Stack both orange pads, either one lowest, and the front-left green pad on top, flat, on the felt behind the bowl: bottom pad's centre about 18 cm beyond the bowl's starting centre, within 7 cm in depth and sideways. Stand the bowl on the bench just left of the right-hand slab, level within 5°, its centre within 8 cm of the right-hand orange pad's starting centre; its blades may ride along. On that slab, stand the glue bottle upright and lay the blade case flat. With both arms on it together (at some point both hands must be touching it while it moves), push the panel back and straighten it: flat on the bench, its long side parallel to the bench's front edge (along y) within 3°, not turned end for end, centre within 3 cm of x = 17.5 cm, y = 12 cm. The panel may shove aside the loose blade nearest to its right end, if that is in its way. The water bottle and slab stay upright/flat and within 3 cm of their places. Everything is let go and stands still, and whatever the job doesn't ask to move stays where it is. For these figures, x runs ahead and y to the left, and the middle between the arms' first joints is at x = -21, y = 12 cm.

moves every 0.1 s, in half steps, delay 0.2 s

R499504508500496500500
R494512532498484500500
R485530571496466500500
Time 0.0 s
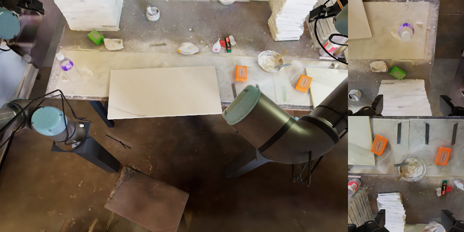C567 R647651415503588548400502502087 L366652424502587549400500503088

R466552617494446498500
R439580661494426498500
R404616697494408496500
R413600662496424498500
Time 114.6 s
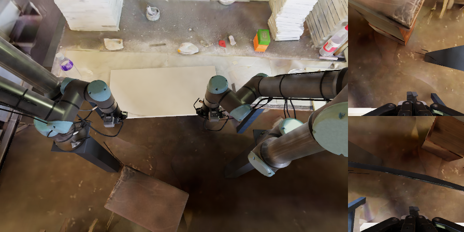C567 R549754357500600500400500493000 L435753349500600500400500493000

R502502522 L500502524
R502500528 L502500528
R504498524500502502500 L504498534500504500500
R503498520500504502500 L505496540500506500500
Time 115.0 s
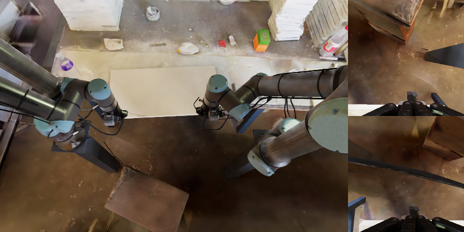C567 R549755359501600500400501493000 L435754351500600500400500493000

R503498516 L504496534
R501498512500506500500 L503496538502506500500
R501498512502508500500 L503498540502508500500
R501498512502510500500 L501498546502508500500
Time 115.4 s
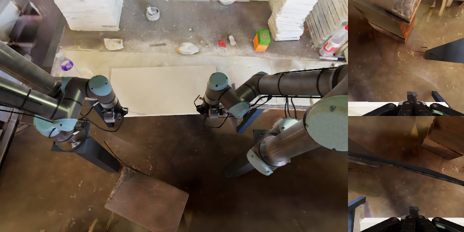C567 R549755361500600499400500495000 L435754355500600499400500495001

R503500510502508500500 L501498538502506500500
R503500510500508500500 L501498540502508500500
R501500510500508500500 L501498542500508500500
R501500510500510500500 L503498546500508500500
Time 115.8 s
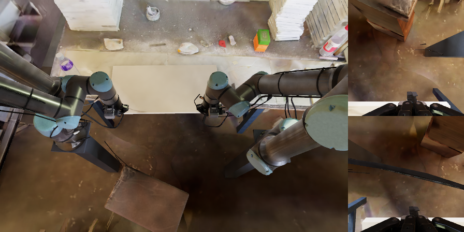C567 R549754362500600500400500498000 L435753360500600500400500499001

R501500510500510500500 L503496550500510500500
R501500508500508500500 L503498542500508500500
R507498518 L507498542
R514498525 L513498541
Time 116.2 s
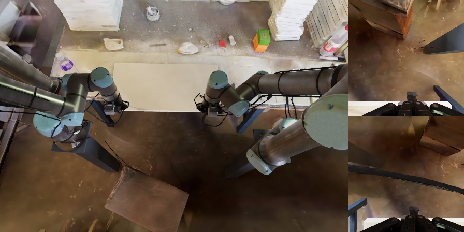C567 R549754362500600500400500502000 L435753364500600499400500502001

R518498533 L517498541
R521498539 L519498543
R523496542 L521498545
R523496542 L521498545
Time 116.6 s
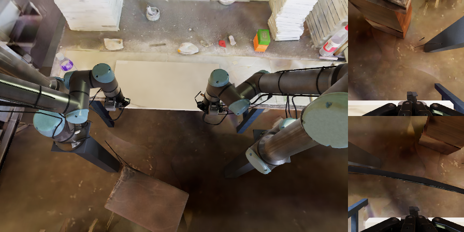C567 R551754366500600499400500503000 L437753369500600499400500503001

R500500500 L500500500
R500500500
R495500492
R498500494 L502500504
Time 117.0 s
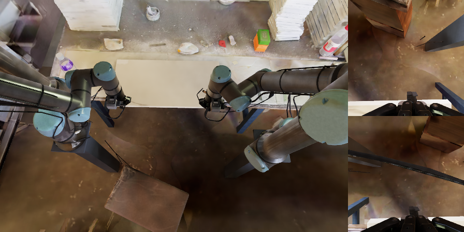C567 R552754368500600499400500503000 L437753370500600499400500503001

L502500504
R499496492 L502494498
R501494486 L501490490
R501482488 L499480490
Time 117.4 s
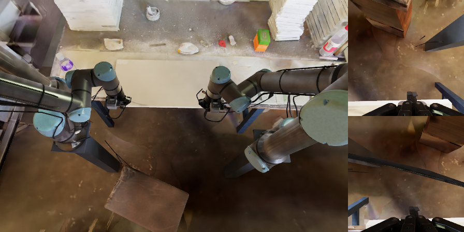C567 R552754368500600500400500503000 L438753370500600500400500503001

R501472490 L499468490
R502462494 L500460494
R500456498 L500454496
R500464498 L498464496
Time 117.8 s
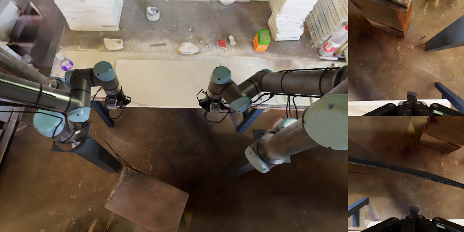C567 R552752366500600500400500503000 L438750369500600500400500503001

R500462498500500500540 L498462498500500500540
R500460500500500500540 L498462498500500500540
R500456500500500500540 L498458498500500500540
R500454500500500500540 L500454498500500500540
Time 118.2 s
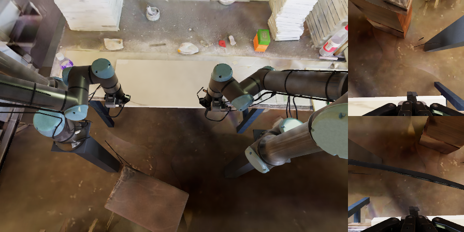C567 R552747366500600500400500503000 L438745369500600500400500503001

R500452500500500500540 L500452498500500500540
R500450500500500500540 L500450498500500500540
R500450500500500500540 L498450498500500500540
R500462500500500500540 L498462498498500500540
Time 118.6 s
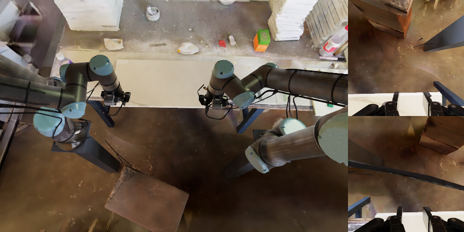C567 R552741366500600499400500503040 L438740369500600500400500503041

R500474500500500500540 L498474498498500500532
R500486500500500500532 L498484498498500498518
R500492500500500500518 L498492498500500498508
R500496500500500500509 L498496498500500500507
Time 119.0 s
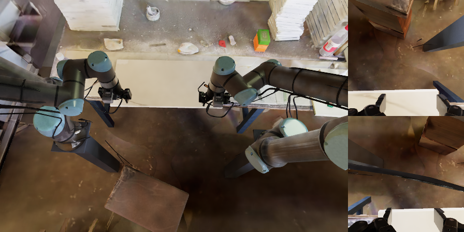C567 R552737366500600499400500503078 L438736369500600500400500503081

R500500500500500500505
hold
hold
hold
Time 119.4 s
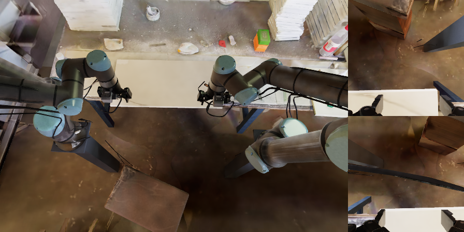C567 R552736366500600499400500503087 L437735369500600499400500503088

hold
hold
hold
hold
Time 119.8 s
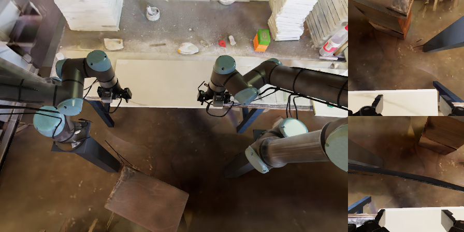C567 R552737366500600500400500503087 L437735368500600499400500503088

hold
hold
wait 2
R500510500500500500460 L500512498500500500460
R498520500500498500460 L500524498500498500460
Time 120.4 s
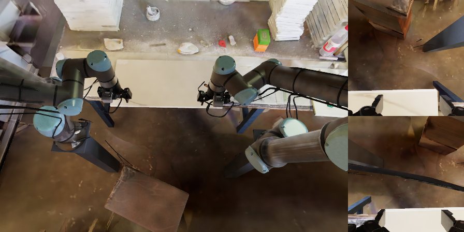C567 R552737366500600499400500503087 L438735368500600500400500503088

R498530500500498500460 L498534496500498500460
R498526500 L498532496
R498530500500498500460 L498536496500498500460
R498534498500498500460 L498538496500498500460
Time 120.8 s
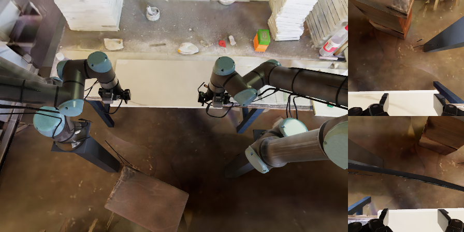C567 R552739366500600499400500503065 L438738368500600500400500503058

R498538498500498500460 L498544496500498500460
R498530498500498500460 L496536496500498500460
R498532500500498500460 L496538496500498500467
R498534500500498500468 L498538498500498500482
